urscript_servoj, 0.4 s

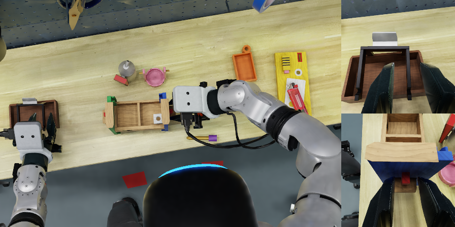R joints -57 -33 69 31 33 -2 40, 268 9 73, 4 76 -64, 100 -4 1, 26. L joints -17 52 -42 36 -62 -27 -7, 287 288 44, 88 -6 -46, -8 -100 -2, 30. Camera 103 32 1029, 17 -2 -99, -11 -99 0
servoj([-1.0007, -0.5756, 1.2063, 0.5490, 0.5737, -0.0432, 0.6923]) # right
rq_move(174) # right
servoj([-0.2943, 0.9141, -0.7266, 0.6349, -1.0782, -0.4782, -0.1225]) # left
rq_move(162) # left

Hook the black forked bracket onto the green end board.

rq_move(172) # right
servoj([-0.3484, 0.8672, -0.7316, 0.7237, -1.0739, -0.4679, -0.1588]) # left
rq_move(166) # left
